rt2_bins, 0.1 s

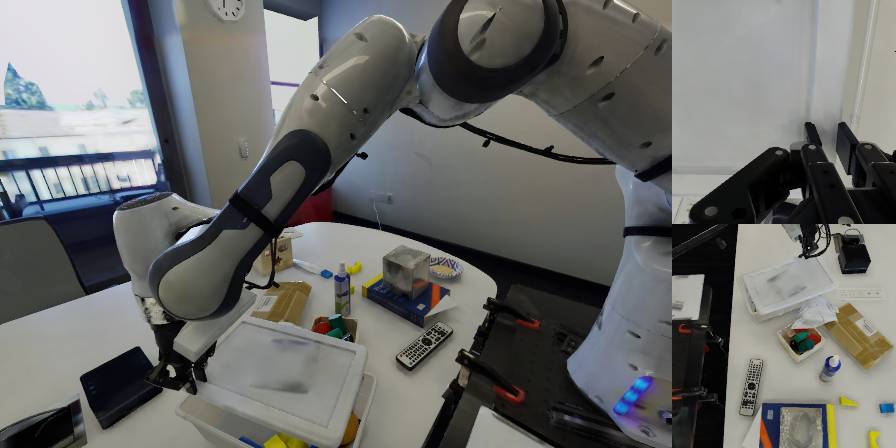R 578 419 156, 1 -1 -100, -33 94 -1, 19. Camera 148 523 591, 60 -71 -36, -77 -64 -2

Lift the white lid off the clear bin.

0 128 128 128 128 128 128 255
